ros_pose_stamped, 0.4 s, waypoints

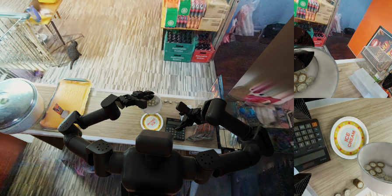R 324 -151 143, 19 43 -88, 92 -40 0, 101. L 487 28 199, 54 -69 -48, -67 0 -75, 10. Camera -113 21 1192, 50 3 -87, 8 -100 0
right_pose: {position: {x: 0.3239, y: -0.1510, z: 0.1425}, orientation: {x: -0.812, y: -0.531, z: -0.202, w: 0.133}}
right_gripper: {position: 0.1011}
left_pose: {position: {x: 0.4873, y: 0.0279, z: 0.1989}, orientation: {x: -0.491, y: 0.708, z: -0.508, w: 0.029}}
left_gripper: {position: 0.0096}

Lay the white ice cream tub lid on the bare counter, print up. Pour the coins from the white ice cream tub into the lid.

right_pose: {position: {x: 0.3256, y: -0.1653, z: 0.1482}, orientation: {x: -0.812, y: -0.530, z: -0.204, w: 0.132}}
right_gripper: {position: 0.1052}
left_pose: {position: {x: 0.4830, y: 0.0176, z: 0.1996}, orientation: {x: -0.473, y: 0.711, z: -0.518, w: 0.046}}
left_gripper: {position: 0.0000}
